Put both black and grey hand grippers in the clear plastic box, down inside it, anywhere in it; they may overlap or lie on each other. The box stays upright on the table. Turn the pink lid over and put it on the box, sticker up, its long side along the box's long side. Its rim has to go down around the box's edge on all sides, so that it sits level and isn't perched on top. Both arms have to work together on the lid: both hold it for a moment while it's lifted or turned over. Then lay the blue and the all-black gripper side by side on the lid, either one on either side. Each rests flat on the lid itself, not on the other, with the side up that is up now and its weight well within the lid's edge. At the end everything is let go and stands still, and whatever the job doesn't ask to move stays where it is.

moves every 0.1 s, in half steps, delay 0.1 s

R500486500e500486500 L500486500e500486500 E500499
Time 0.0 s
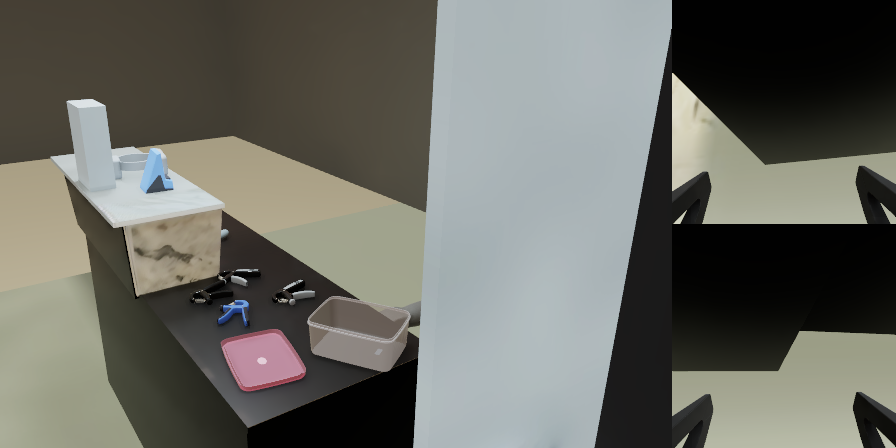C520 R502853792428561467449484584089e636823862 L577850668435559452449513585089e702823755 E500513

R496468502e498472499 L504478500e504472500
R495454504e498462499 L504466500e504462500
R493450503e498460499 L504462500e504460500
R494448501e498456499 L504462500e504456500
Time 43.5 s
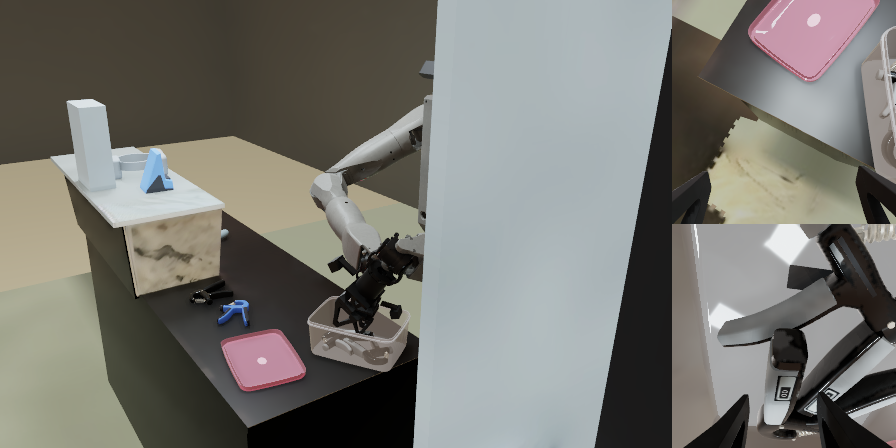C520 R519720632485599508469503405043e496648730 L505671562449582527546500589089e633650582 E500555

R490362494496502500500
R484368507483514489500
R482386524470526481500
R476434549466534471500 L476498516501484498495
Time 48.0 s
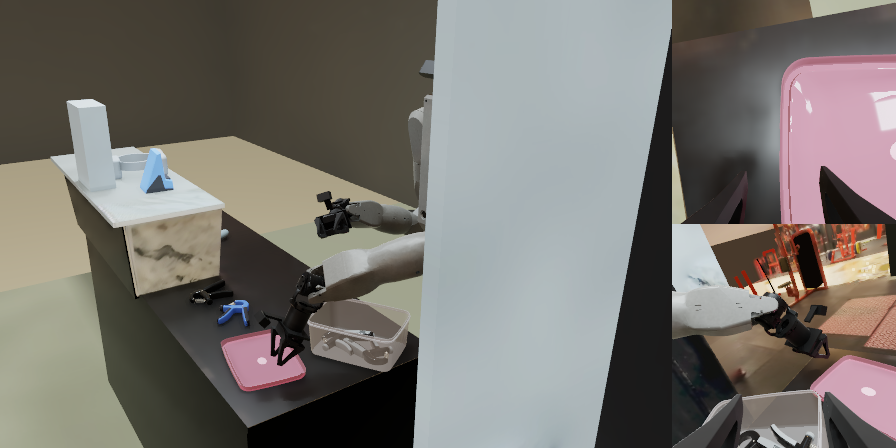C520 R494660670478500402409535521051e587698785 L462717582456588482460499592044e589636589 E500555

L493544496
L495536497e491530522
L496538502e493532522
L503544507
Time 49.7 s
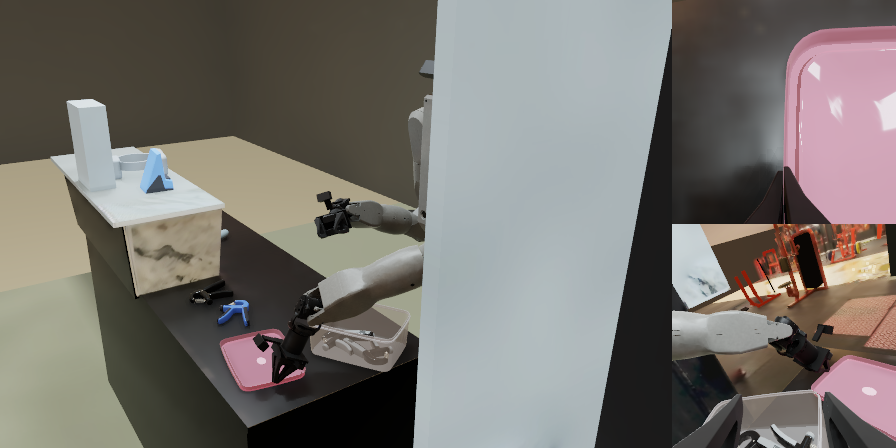C520 R494660670478500402409535521051e587698785 L461731581457588482459499591001e586643595 E500555

hold
L498472499
L496440500
L487392499
L483362485
L485350486499510502500
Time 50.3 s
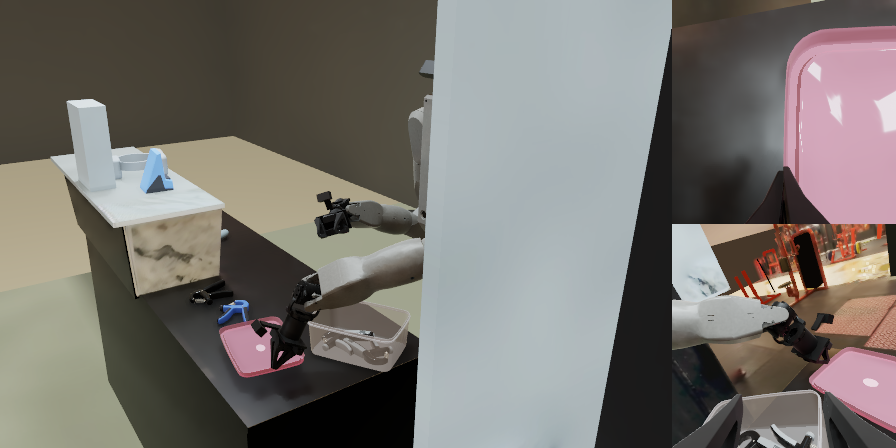C520 R494660670478500402409535521051e587698785 L460718583458589482460500592000e587638592 E500555

L489354495501520503500
L495368508501538503500
L501378513499550502500
L510396511497554501500
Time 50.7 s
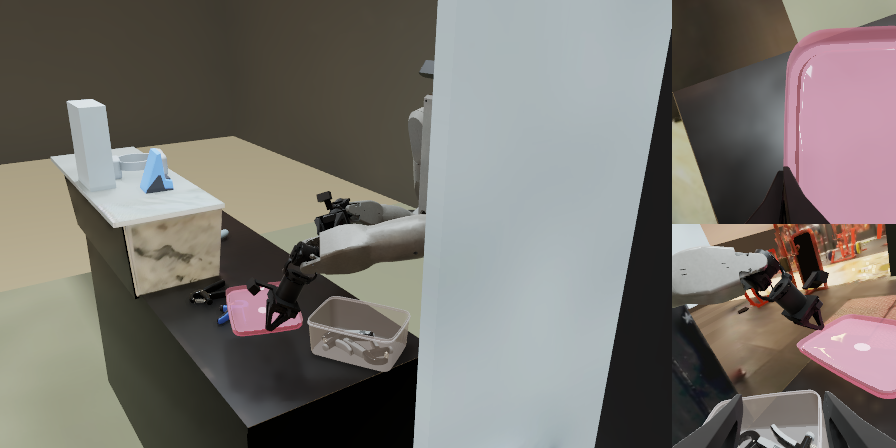C520 R494660670478500402409535521051e587698785 L458689586454589494485499599000e590623584 E500555

L509410513499556502500
L511422516499558502500e509416478
L512426522497562501500e506422483
L510420525496566507500e507434485
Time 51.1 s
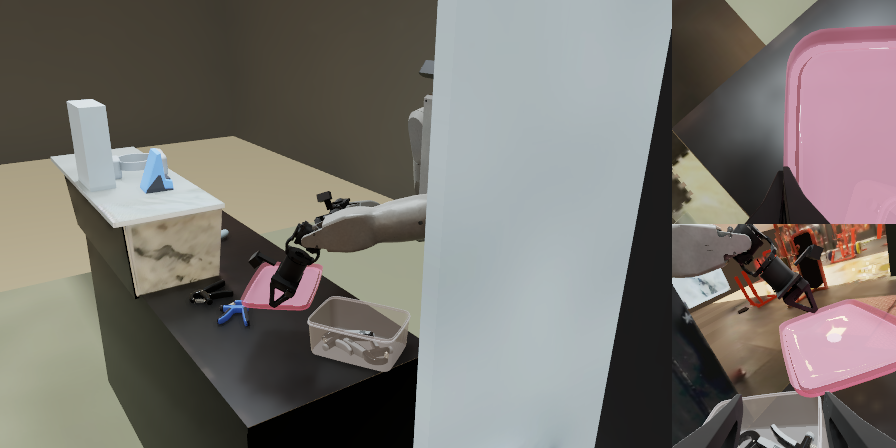C520 R494660670478500402409535521051e587698785 L461677591456589512523498597000e592610579 E500555

L509418527495568508500e507446488
L514424527492566514500
L515432528489562517500
L515436526489554521500e527496486
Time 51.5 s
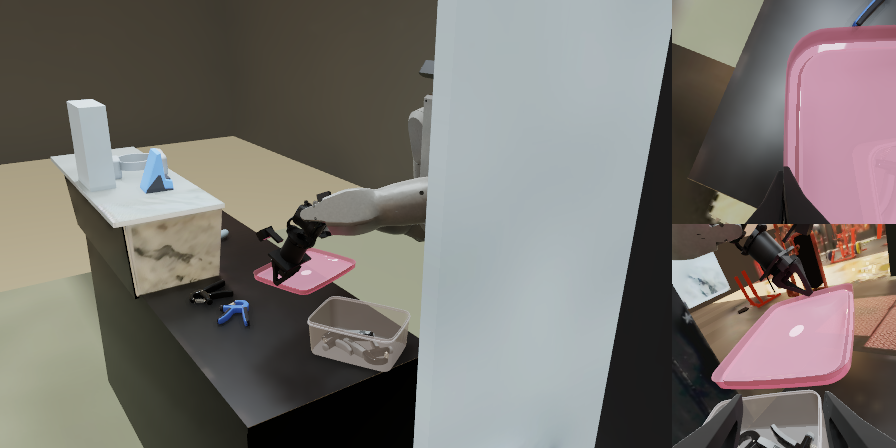C520 R494660670478500402409535521051e587698785 L463665597458587526559505580000e593602577 E500555

L508436524490550527500e532520487
L515454526491546532500
L527480524488542530500
L522468525489540536500e547530485
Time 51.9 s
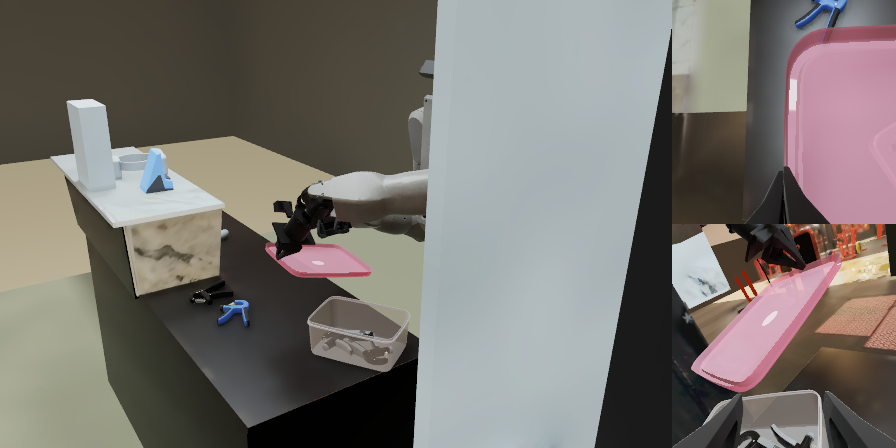C520 R494660670478500402409535521051e587698785 L465651604451579537582529549000e599601574 E500555

L514456523488538542500e546536486
L514458523490534546500
L521480523490532543500
L519474522490530546500
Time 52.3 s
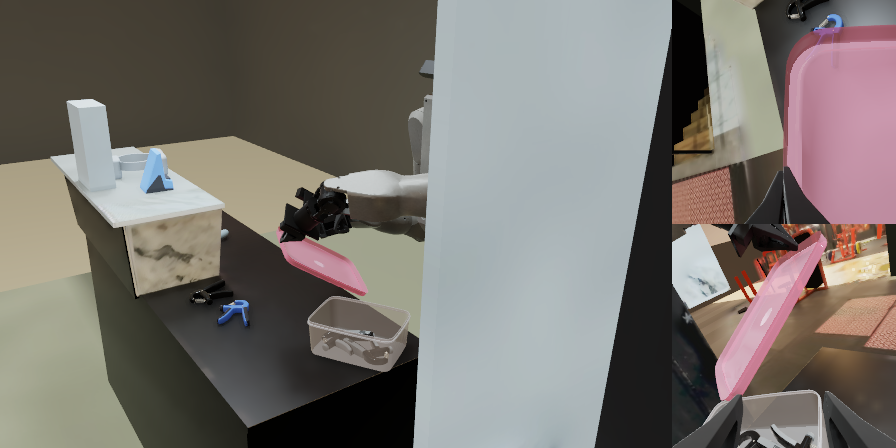C520 R494660670478500402409535521051e587698785 L466641610438564545577559523000e608605572 E500555

L515464521491530549500
L515460521492530547500
L515462521490530546500
L513468520491526541500e522530499
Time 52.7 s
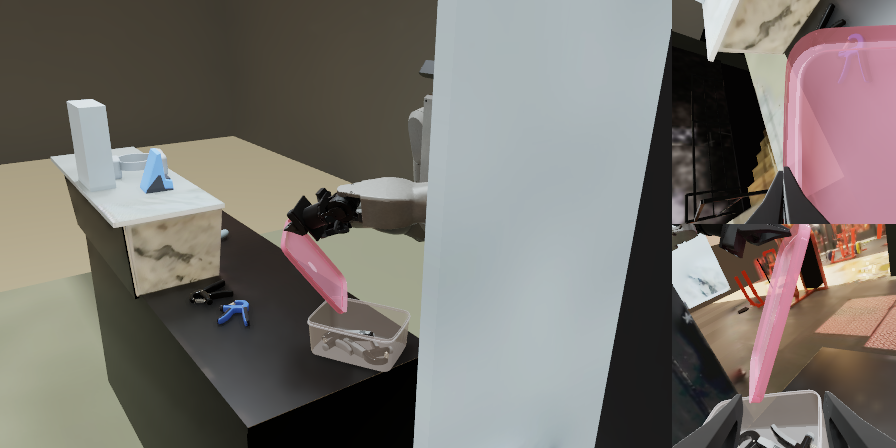C520 R494660670478500402409535521051e587698785 L468633615430544556554584502000e614608570 E500555

L513472517493522538500e515532502
L510488514497516527500
L511504509498512515500
L506500501497506508500
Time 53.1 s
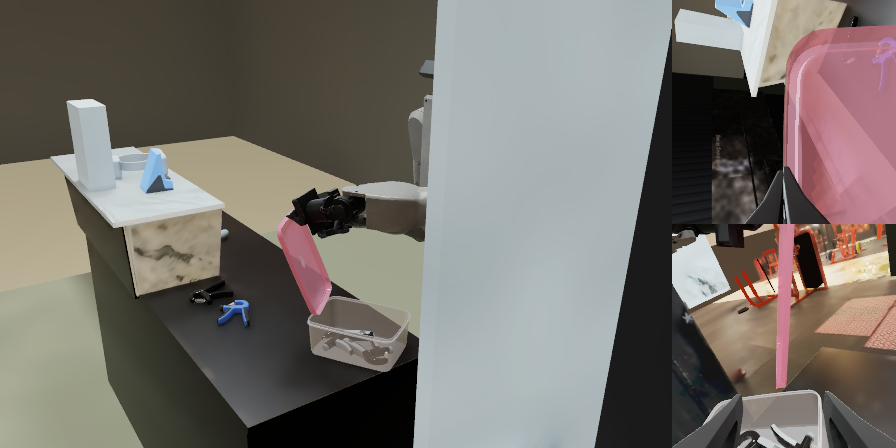C520 R494660670478500402409535521051e587698785 L470628618430532563536593493001e616611570 E500555

hold
L500496496
L500496496
L500496496
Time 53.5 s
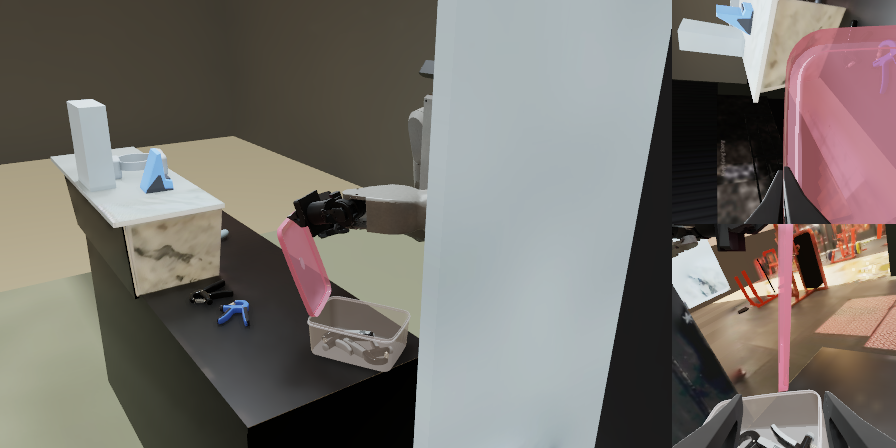C520 R494660670478500402409535521051e587698785 L470629619430532564535593492001e616612571 E500555

hold
hold
hold
hold
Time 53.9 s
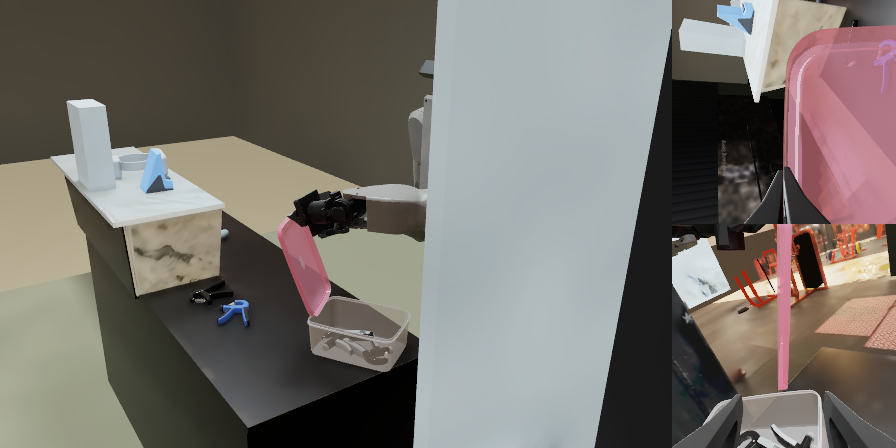C520 R494660670478500402409535521051e585698783 L470628619430531564534594492001e616612570 E500555

hold
R493502470
R486502439
R477500408
R471500399
R470498401
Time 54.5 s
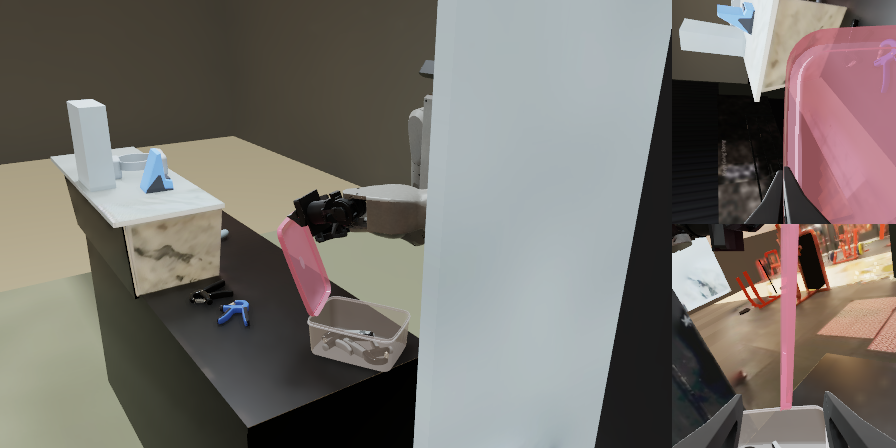C520 R491659658479499402408535520051e581700776 L470628619430531564534594492001e616612570 E500555

R472498405
R476500421
R480500438
R485502453
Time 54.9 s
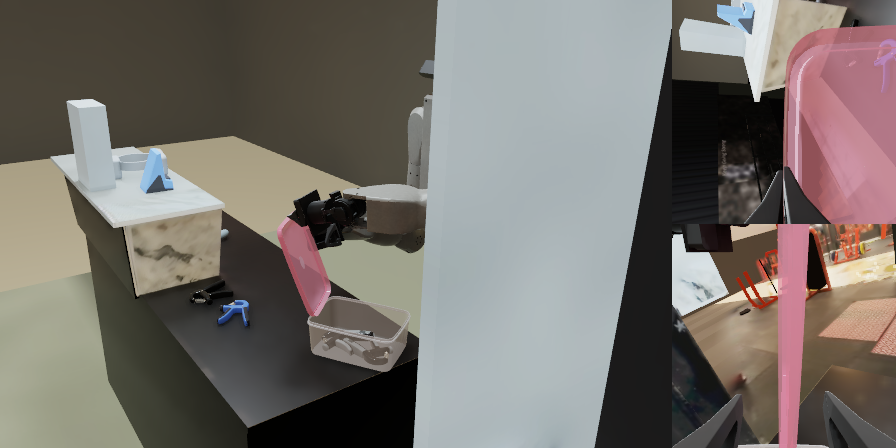C520 R487659640479499402408535519051e573700762 L470628619430531564534594492001e616612570 E500555

R487504461
R492506479
R499504490
R498506499
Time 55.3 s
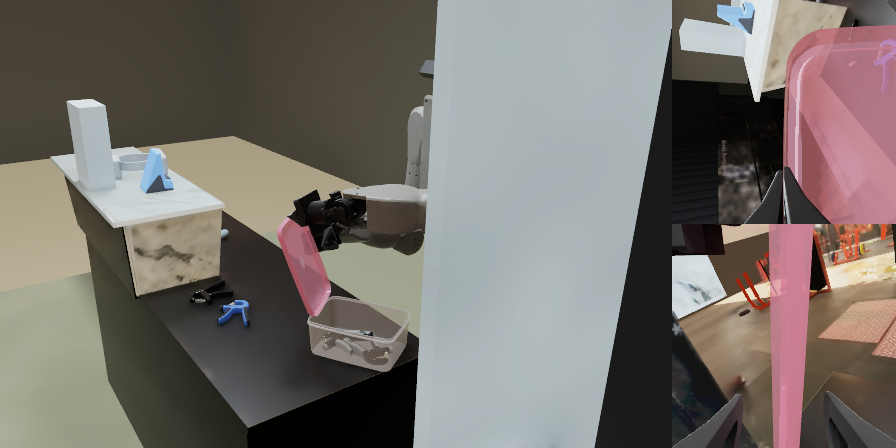C520 R485659634479499402408535519051e571699757 L470628619430531564534594492001e616612570 E500555

R498506499
R498508499
R498506499
R500504500
R500504500
hold
R497504501
R496504500
R497504501500500500460
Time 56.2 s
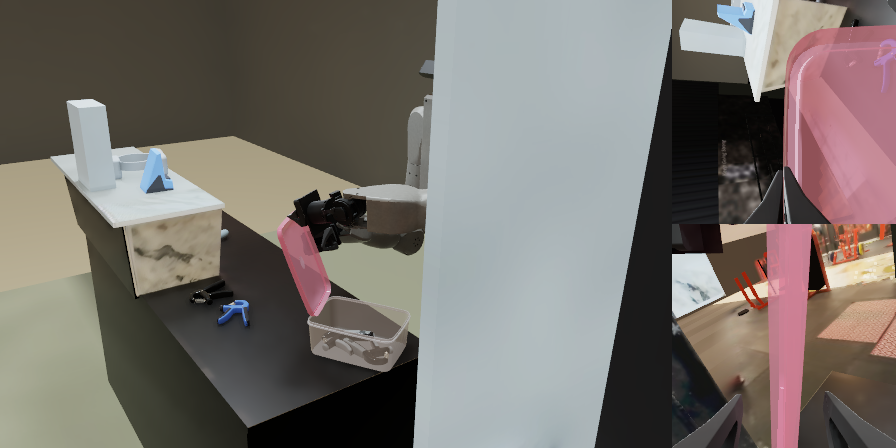C520 R485659634478499402408535520051e571699757 L470628619430531564534594492001e616612570 E500555

R499502502498500499460
R500500500498500499464
R500500500500500500482
R501500498500500500483
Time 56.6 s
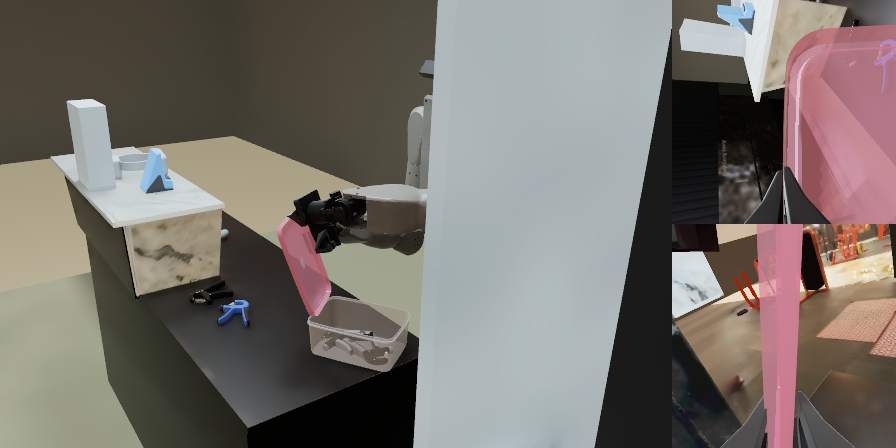C520 R485660634478499402409535521017e571699757 L470628619430531564534594491001e617612570 E500555

R502500501500500500483
hold
R500500500501500506490 L506500499503500507500
R500500500503500511490 L513496499504500512500
R500498500504500519490 L523490493506500520500
R502496501507500526490 L530490490507498526500
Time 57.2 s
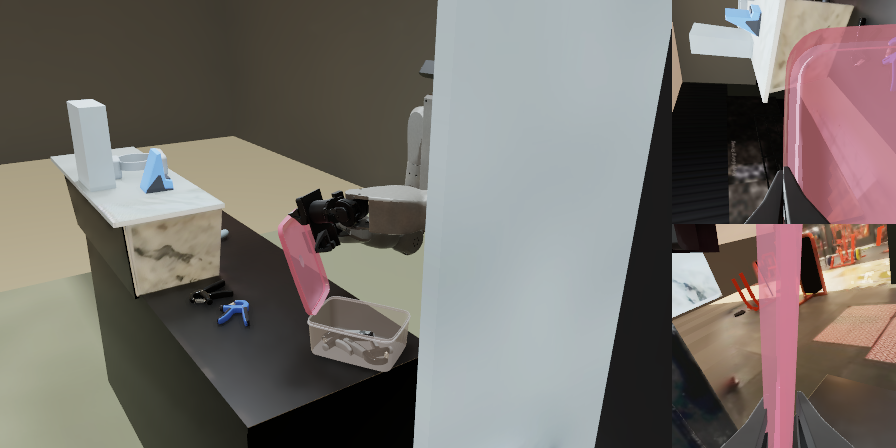C520 R484659634477498403407530521017e569699758 L472626618429526565528596492001e619613570 E500555

R501496503507498526490 L531492489508498524500
R501498503507498523490 L529496492508500521500
R499498502504500517490 L519504496506500513500
R502498501504500509490 L512502496503500507500
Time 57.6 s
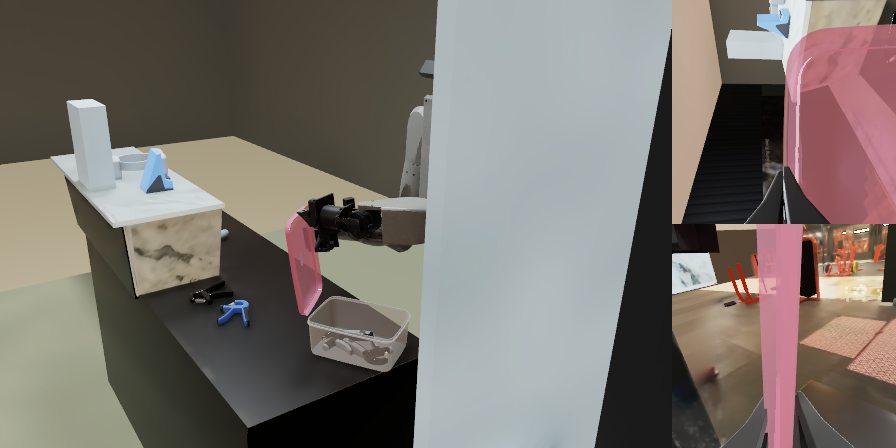C520 R484658634478499403403513522017e564699762 L477625617425511566512599497001e626617570 E500555

L506502499
hold
hold
hold
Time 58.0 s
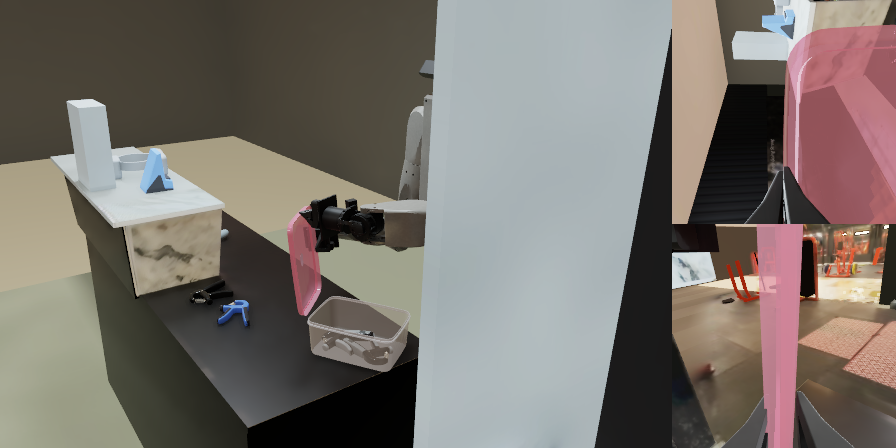C520 R484658634477500403403511522017e563699763 L478625617425509566510599497001e627617570 E500555

L500502500502500501526
L501502498502500501526
L500504500500500500518
L502508501
L502506501
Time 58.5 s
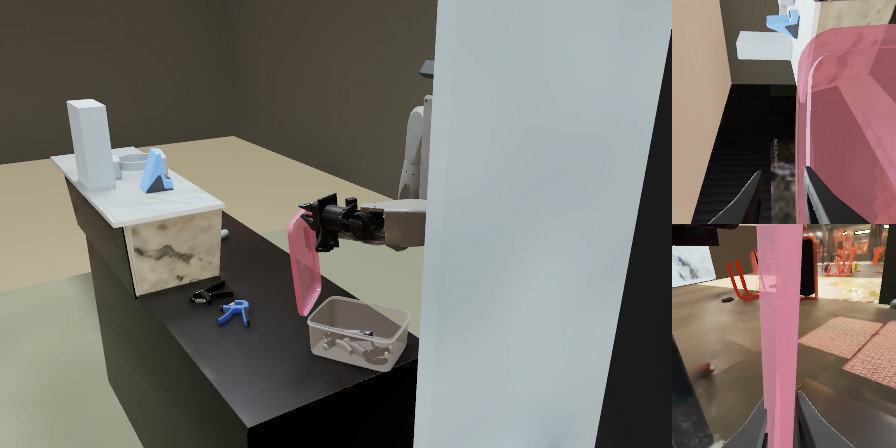C520 R484658634478500403403511522017e563699763 L478623616425508566508600498026e628617570 E500555

L500504500
L500504500
L525502478
L551500456501498498500
L571508436510490476500
L575520429520482456500
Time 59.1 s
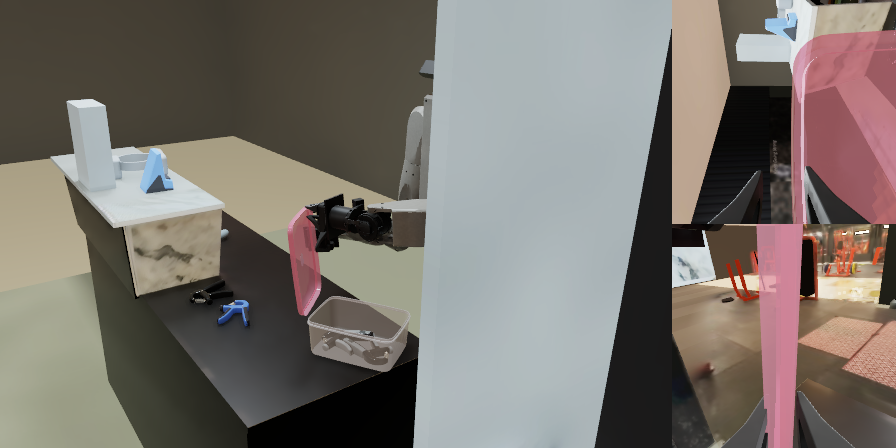C520 R484658634478500403403510522017e563699763 L484624612425509566512599500026e633616569 E500555

L569526442524480451500
L557514451525480452500
R511504502505500515490 L553514457525480452500
R521506504511500528490 L553520457524480451500
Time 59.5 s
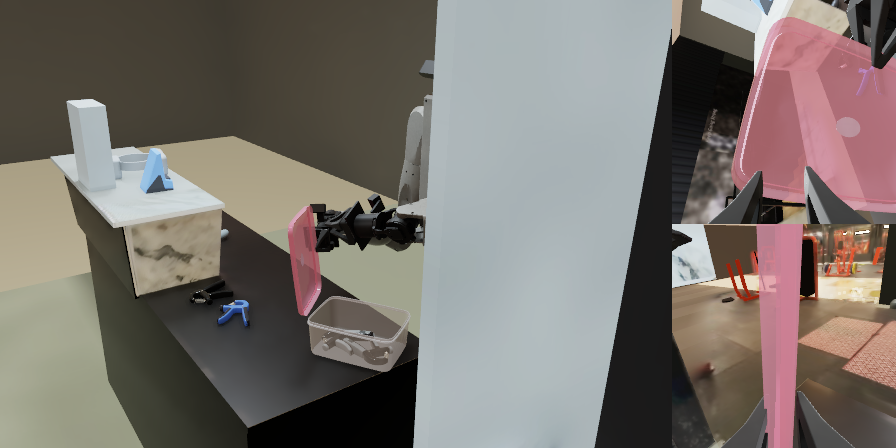C520 R485658634478500403403508522017e562699764 L498630600423527558546587521026e648610568 E500555

R531510507519498541490 L553522460525482449500e542496505
R533512511524500548490 L554520456525480449500e537498505
R532510513524502553490 L553524457526480450500
R535508512523500554490 L557538458526482448500
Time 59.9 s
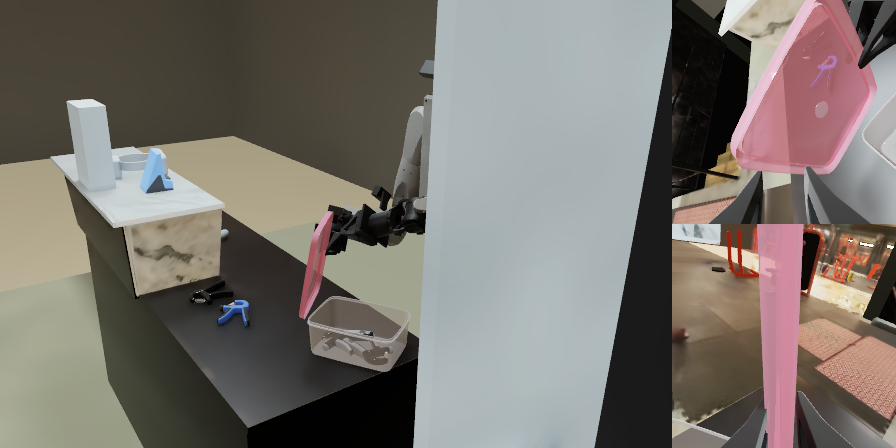C520 R492660635478507403405476520017e557697774 L508633593429544555569559542026e655608569 E500555

R538512512524500553490 L551528456526480450500
R535512512524500553490 L551520456525478452500
R534516514524500553490 L546516460523480456500
R536522513524500553490 L541518464521484459500
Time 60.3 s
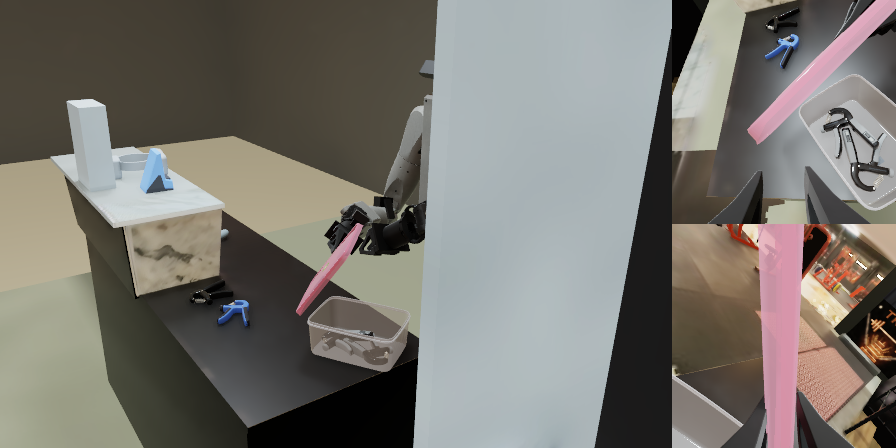C520 R503663636474516405424436510017e548692786 L521640584442560556577517561026e659606569 E500555

R538528514524502553490 L529512473514488471500
R544532513524502553490 L518508483510492480500
R545540514522502552490 L509502494506498490500
R546544513522500552490
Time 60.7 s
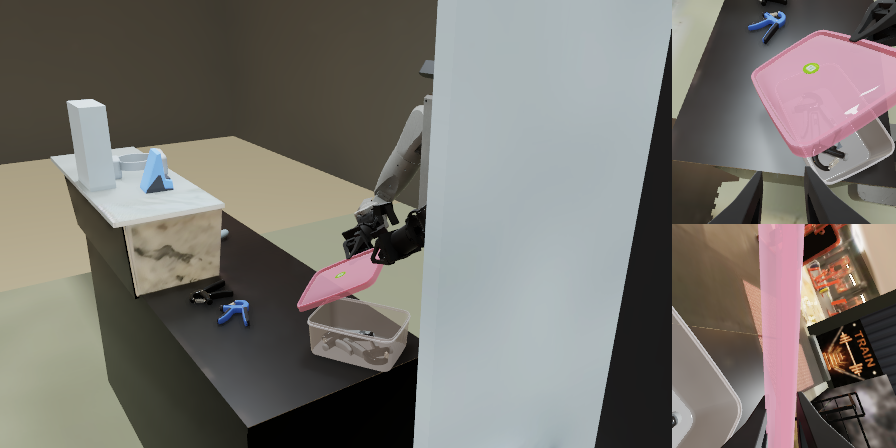C520 R512670638468521407450414498017e541688792 L525642580449564557575501566026e660605569 E500555

R545548514522502552490
R545548512521502549490
R530548509514502535490
R517552506508500524490
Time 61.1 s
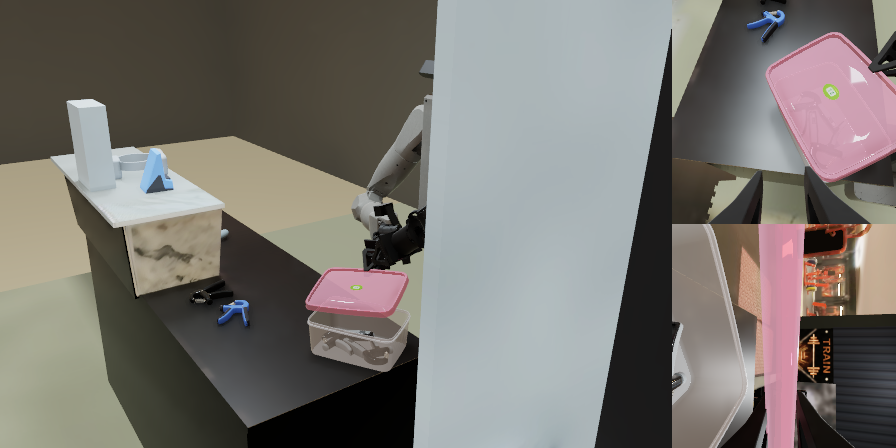C520 R524680641462523411482403482017e537685797 L525642580449564557575500567026e660605569 E500555

R498548503503502514490
R494544501
R493526500
R496512502
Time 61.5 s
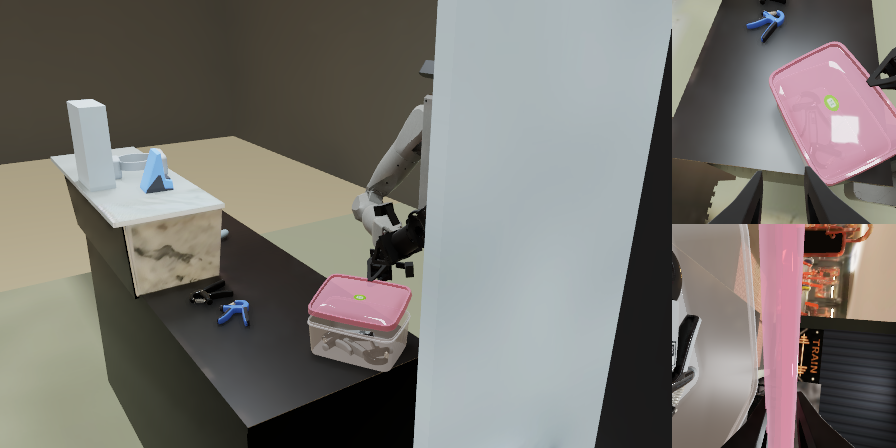C520 R525689641459523411490403480017e537685798 L525642580449564557575500567026e660605569 E500555

hold
hold
hold
hold
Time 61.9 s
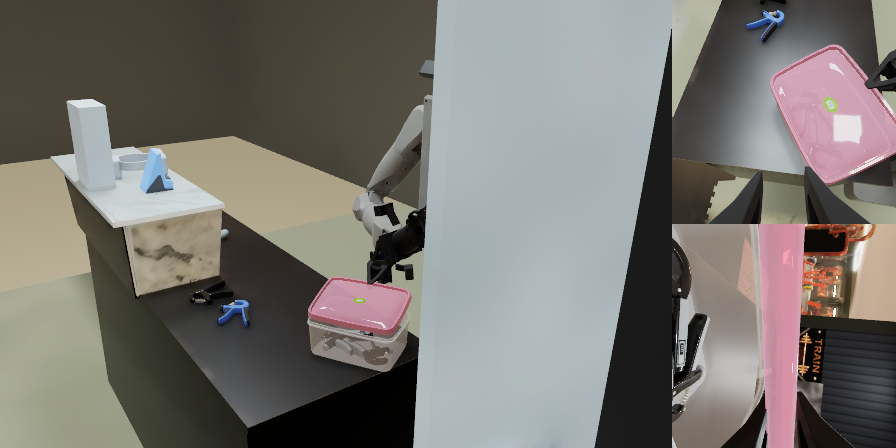C520 R525690642459523411490403480017e538685798 L525642580449564557575500567026e660605569 E500555

hold
hold
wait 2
R497516498
R493530496502502501490
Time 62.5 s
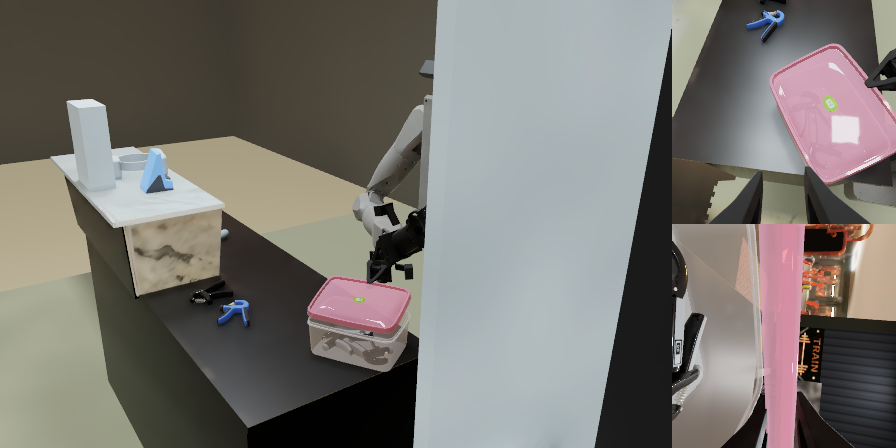C520 R525689642459522411491402481017e538685798 L525642580449564557575500567026e660605569 E500555

R494538499
R499540502
R503524502
R504512500
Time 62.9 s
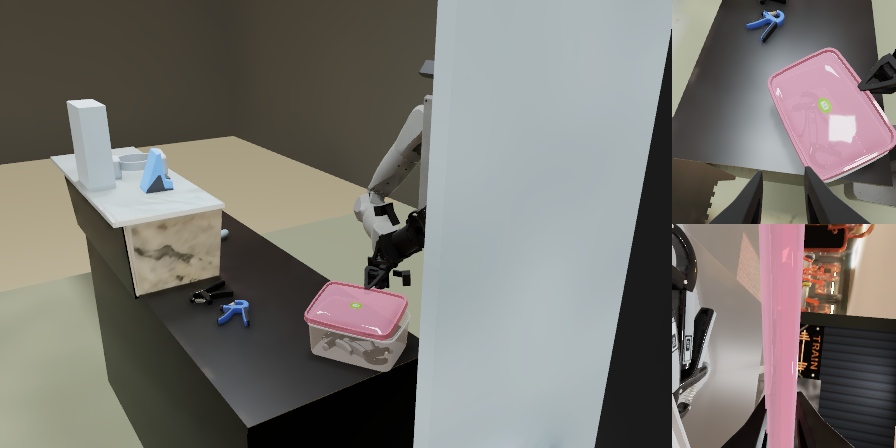C520 R523695642458522412491403480017e539686798 L525642580449564557575500567026e660605569 E500555

R504506498
R501504498
hold
hold
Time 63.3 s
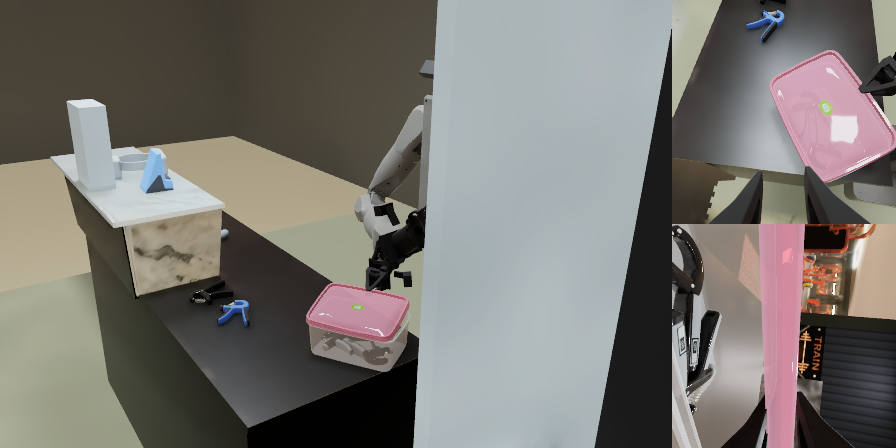C520 R524695642458522412491403480017e540686798 L525642580449564557575500567026e660605569 E500555

hold
R506504506
R509506513500498500490
R507514516
R508518517499498502490
R506526513493500503490
R505532510491500504490
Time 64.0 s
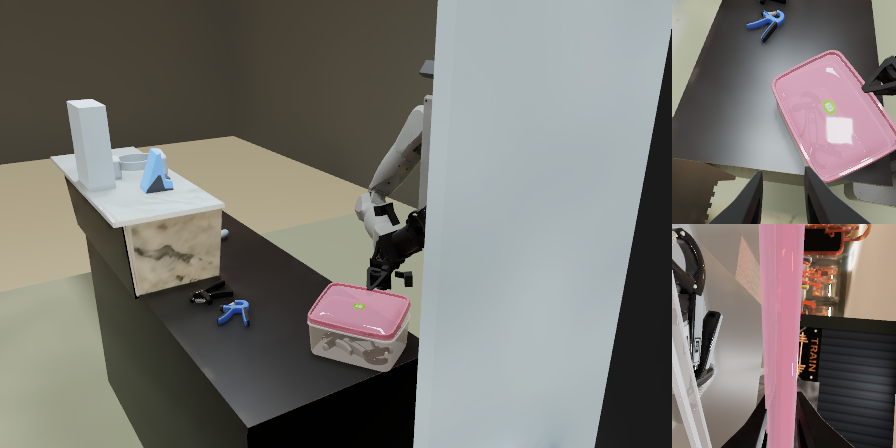C520 R525696643459519411492402483017e541685800 L525642580449564557575499567026e660605569 E500555

R504540509492500505490
R504534509492500505490
R503526507
R502518504
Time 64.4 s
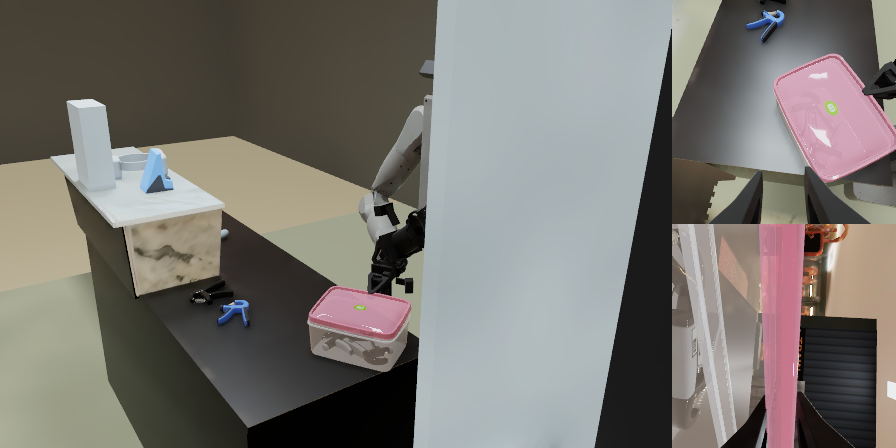C520 R526700645459510409497400491017e544686802 L525642580449564557575499567026e660605569 E500555

R501512503
R499512502
R501512503
R501510503
R499510502
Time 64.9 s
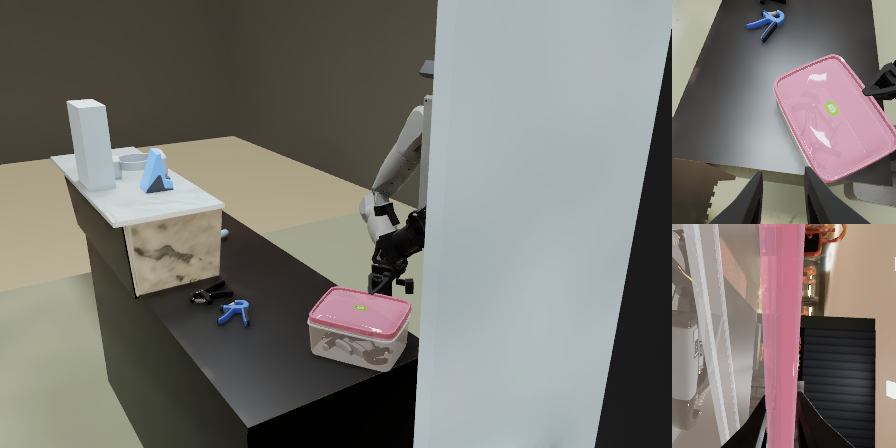C520 R526700645459510409496401491017e545686802 L525642580449564557575499567026e660605569 E500555

R502508501
R502508501
R502506501
R500506500
R502506501
R499506502
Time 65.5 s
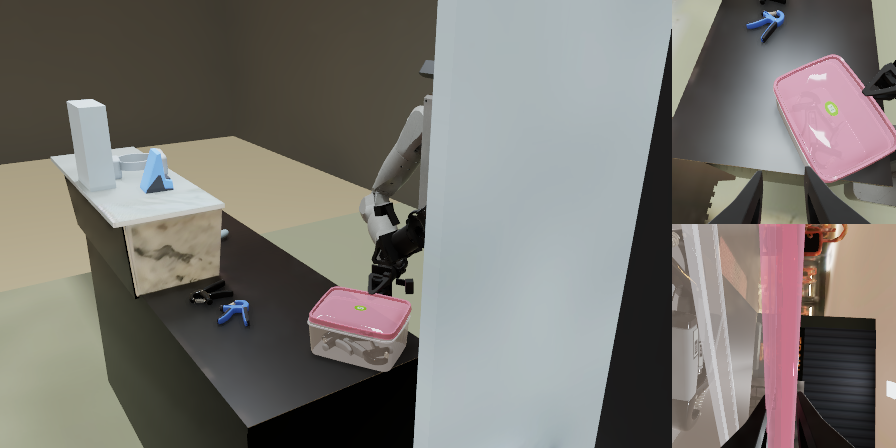C520 R526700645459510410496401490017e545686802 L525642580449564557575499567026e660605569 E500555

R500506500
R500504500
R500504500
R500504500
R500504500
R502504501
R500504500
R500504500
hold
R498502499
R495500497
R494498494501502498490
R491496492
R492496495
R493492496
R495492497
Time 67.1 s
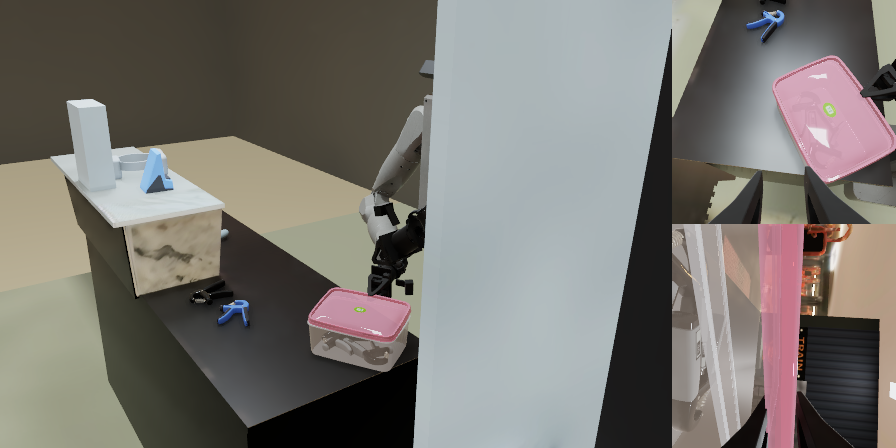C520 R526701644458512410496401489017e545687801 L525642580449564557575499567026e660605569 E500555

R496492500
R497492498
R498492499
R498492499
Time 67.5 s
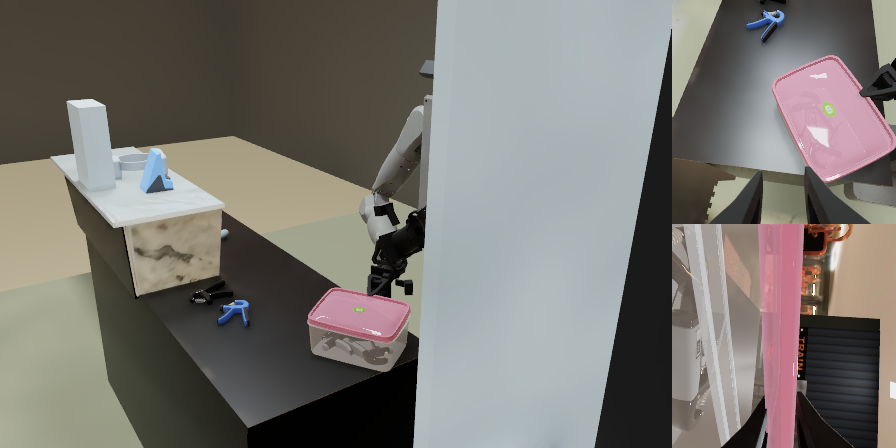C520 R526701644458513410495401488017e545687801 L525642580449564557575499567026e660605569 E500555

R497486498
R498484496495500504490
R499490497
R501494498
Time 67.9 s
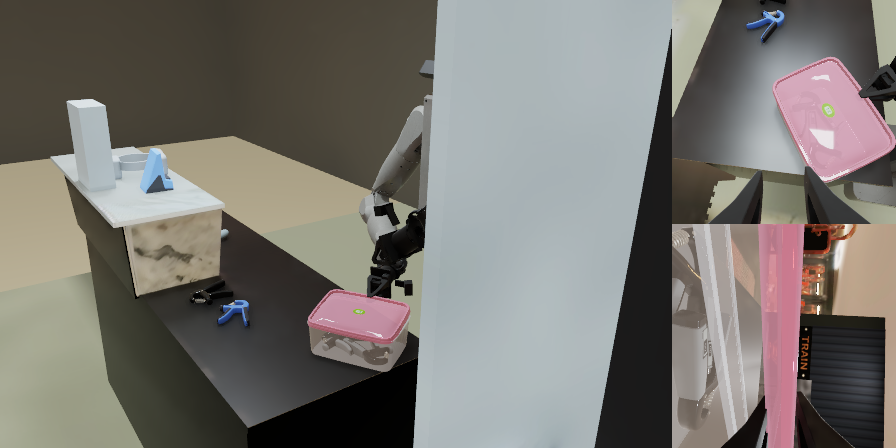C520 R525702644458514410494401488017e545687801 L525642580449564557575499567026e660605569 E500555

hold
hold
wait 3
R503504507
R507508511
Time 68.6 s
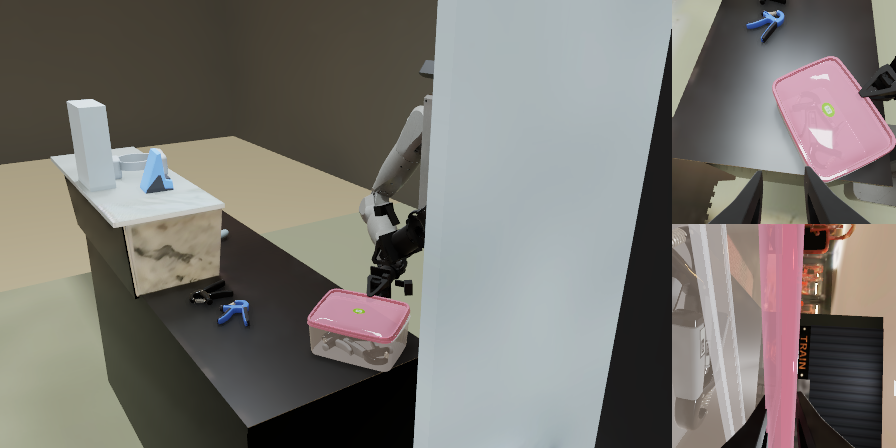C520 R525701644458513410495401488017e545687801 L525642580449564557575499567026e660605569 E500555

R505506508
R501506506
R502504501
R502504501
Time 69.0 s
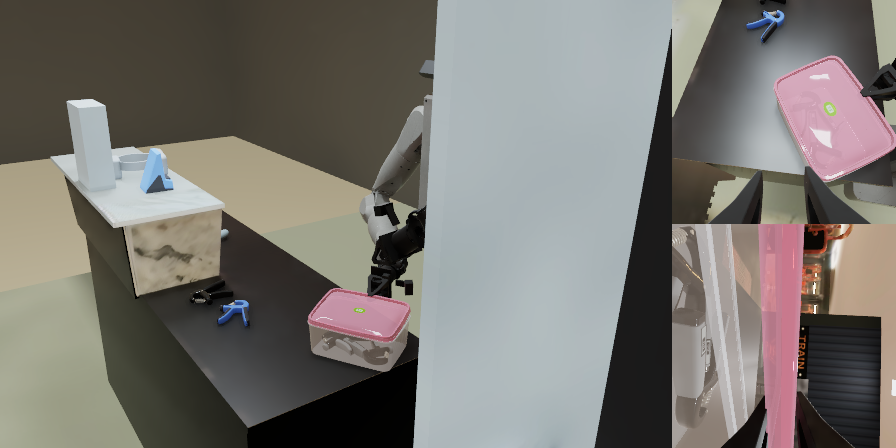C520 R526702645458512410495401489017e545687802 L525642580449564557575499567026e660605569 E500555

hold
R502504501
R502504501
hold
R502504501
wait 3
R500502500499500502514
R500502500499500502509
R500504500500500500507
R500504500
hold
